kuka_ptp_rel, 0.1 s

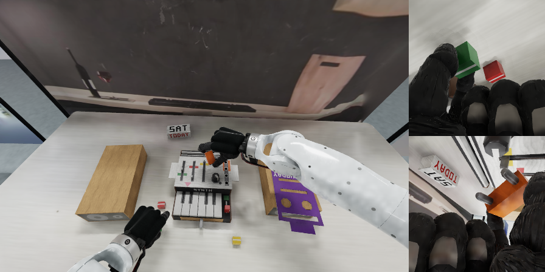R joints -45 -51 24 -80 -52 -25 -8, 497 -30 143, -15 49 -86, -73 -64 -24, 44, tips -12 -114 187, -15 -174 186, -4 -125 121, 9 -128 111, 20 -126 100. L joints 101 -41 -44 -117 72 27 -15, 306 130 28, 2 -38 -92, 100 2 1, 15, tips 7 127 183, 0 161 181, 1 124 124, 13 124 111, 23 124 101. Camera 162 -14 613, 67 1 -74, 1 -100 -1

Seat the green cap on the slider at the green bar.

R: PTP_REL {A1 -1.65, A2 3.29, A3 1.23, A4 -6.59, A5 4.17, A6 5.06, A7 5.35}
R: GRIP(0.0)
L: PTP_REL {A1 -0.63, A2 1.16, A3 -0.85, A4 -3.13, A5 -0.33, A6 0.10, A7 -3.46}
L: GRIP(0.0)
